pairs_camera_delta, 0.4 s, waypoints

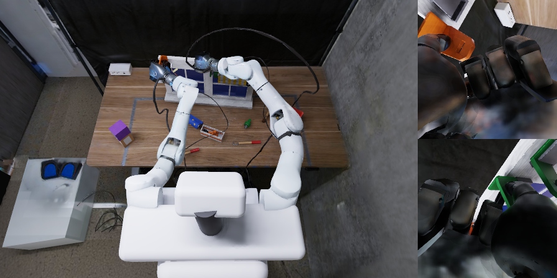R -28 -386 1290, 7 -40 91, 97 24 3, 4, tips -16 -154 238, -18 -167 239, -5 -142 145, 20 -138 143, 37 -147 131. L -252 -411 1298, 1 -59 81, -99 9 7, 4, tips -37 159 225, -38 173 223, -20 155 132, 0 156 130, 15 166 116. Camera 1308, -2 -46 -89

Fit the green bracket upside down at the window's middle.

R: position x=-4 y=-2 z=-3 rotation rx=-0.2 ry=-0.5 rz=-0.3 grip=-4 thumb thumb_x=+0 thumb_y=+1 thumb_z=+1 index index_x=+0 index_y=+0 index_z=+0 ring ring_x=+0 ring_y=+0 ring_z=+0 | L: position x=+2 y=-3 z=+2 rotation rx=-0.1 ry=+0.3 rz=+0.1 grip=-4 thumb thumb_x=+0 thumb_y=-1 thumb_z=+0 index index_x=+0 index_y=+0 index_z=+0
